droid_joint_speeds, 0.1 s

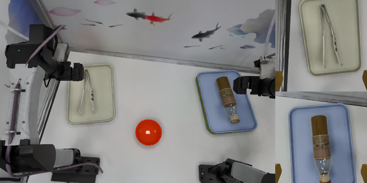R joints -12 77 79 -64 -8 -14, 313 -354 238, 49 3 -87, 7 -100 0, 94. L joints 6 85 94 -81 2 3, 301 340 250, 30 1 -95, 6 -100 1, 94. Camera -24 60 874, 40 1 -91, 6 -100 2

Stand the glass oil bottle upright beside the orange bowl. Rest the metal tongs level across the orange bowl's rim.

[-0.03, 0.12, -0.81, 0.95, -0.09, -0.20, 0.00, -0.16, 0.38, -0.46, 0.45, -0.02, -0.36, 0.00]
